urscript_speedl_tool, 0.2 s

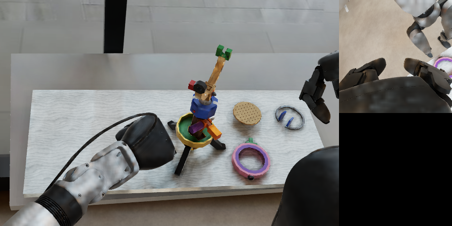R 344 514 424, 9 71 -69, -80 47 38, 31, tips -21 79 124, -19 117 116, -53 60 56. L 38 681 436, -19 88 44, 91 -1 41, 28, tips 3 64 128, 2 99 131, 42 40 58. Camera 780, 11 78 62, 99 -14 0

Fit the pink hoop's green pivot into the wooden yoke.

speedl(in_tool([0.000, 0.000, 0.000, 0.00, 0.00, 0.00]), a=5) # right
rq_move(179) # right
set_thumb([0.000, 0.000, 0.000]) # right
set_index([0.000, 0.000, 0.000]) # right
set_middle([0.000, 0.000, 0.000]) # right
speedl(in_tool([-0.028, 0.011, -0.104, 0.00, 0.00, 0.00]), a=5) # left
rq_move(162) # left
set_thumb([0.000, 0.000, 0.000]) # left
set_index([0.000, 0.000, 0.000]) # left
set_middle([0.000, 0.000, 0.000]) # left
